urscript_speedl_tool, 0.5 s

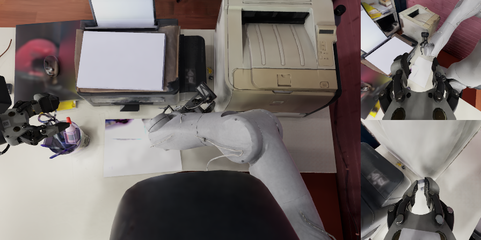R 108 902 274, 64 53 56, 64 2 -77, 16. L -273 561 144, 84 36 41, 49 -16 -86, 55. Camera 1017, 0 97 23, 100 0 0

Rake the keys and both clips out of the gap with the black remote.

speedl(in_tool([-0.025, 0.017, -0.039, 0.00, -0.04, 0.04]), a=5) # right
rq_move(255) # right
speedl(in_tool([0.000, 0.000, 0.000, 0.00, 0.00, 0.00]), a=5) # left
rq_move(137) # left
